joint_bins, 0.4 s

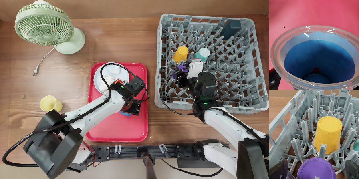R joints 8 78 22 31 0 0, 369 -201 126, 90 12 -42, 13 -99 0, 67. L joints -43 95 54 -48 -1 -28, 204 72 46, 1 -1 -100, -23 -97 1, 85. Camera 65 30 783, 30 0 -96, -2 -100 -1

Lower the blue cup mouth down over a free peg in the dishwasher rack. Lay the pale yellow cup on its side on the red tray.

169 82 146 55 154 91 226 155 71 131 91 141 146 253
